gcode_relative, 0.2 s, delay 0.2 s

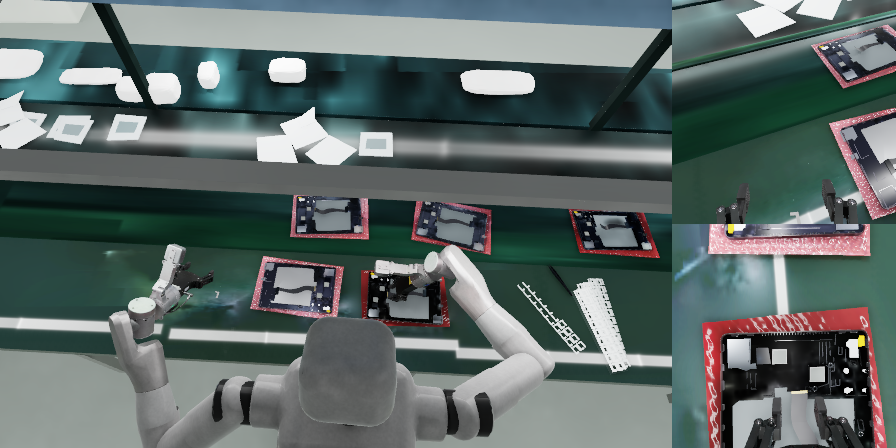R 390 -151 52, 1 43 -90, 100 -5 -1, 31. L 376 449 189, 77 -21 -60, -29 -96 -3, 70. Camera -88 35 1317, 50 1 -87, 5 -100 2

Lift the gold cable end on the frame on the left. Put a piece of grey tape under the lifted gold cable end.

T1 G91 G1 X0.0 Y0.0 Z0.0 A0.0 B0.0 C0.0 S31.2
T2 G91 G1 X-6.1 Y-2.2 Z-44.2 A0.5 B2.0 C4.0 S70.0
